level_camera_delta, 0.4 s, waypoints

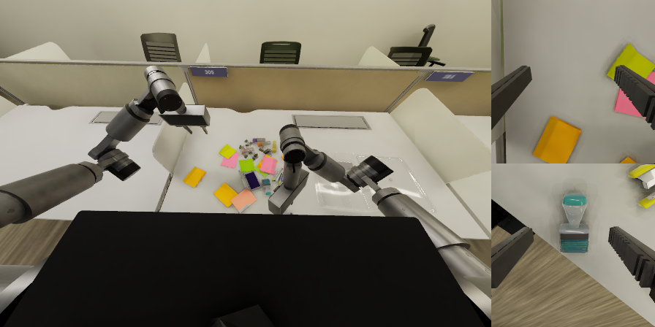R 163 562 145, 16 98 -16, 70 0 71, 62. L -222 466 475, 1 94 33, 100 0 -2, 68. Base. Head 0 58. Camera 637, 0 84 54, 100 0 0

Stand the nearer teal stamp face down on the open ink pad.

R531560476479501478499 L500500500500500500501 B500500500 E500499
